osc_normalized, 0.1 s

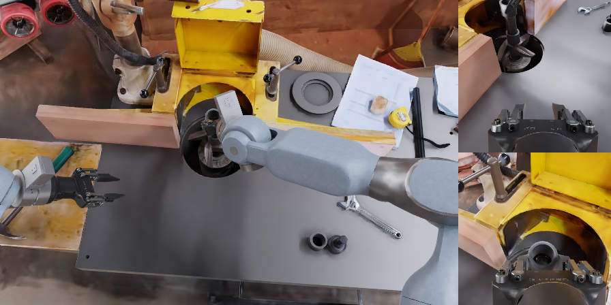R 637 119 163, 57 29 -77, 46 -89 0, 45. L 431 342 150, 30 -59 -75, -89 -45 0, 44. Camera 133 45 1064, 41 3 -91, 7 -100 0

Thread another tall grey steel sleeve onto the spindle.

[0.001, 0.001, -0.013, 0.000, 0.000, 0.000, 1.00, 0.000, 0.000, 0.000, 0.000, 0.000, 0.000, 0.13]
